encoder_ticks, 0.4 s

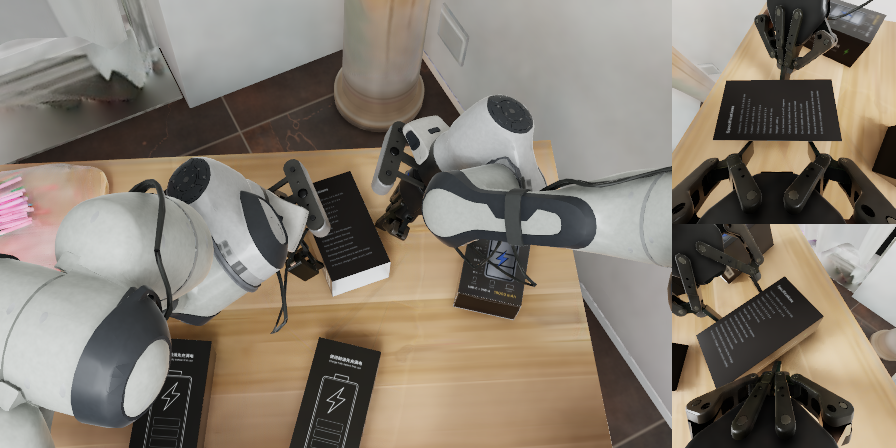R joints 141 -53 -128 -112 -28 148 -50, 602 -99 39, 2 43 -90, 96 -26 -11, 0. L joints -14 29 -12 -123 -51 164 95, 564 25 41, 16 -42 -89, -94 -35 0, 87. Camera -31 -9 1274, 46 -1 -89, -2 -100 0
3648,1446,595,769,1730,3734,1475,0,1887,2381,1914,652,1465,3916,3127,87

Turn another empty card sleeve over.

3625,1442,638,754,1746,3727,1479,0,1866,2363,1935,660,1496,3883,3086,88
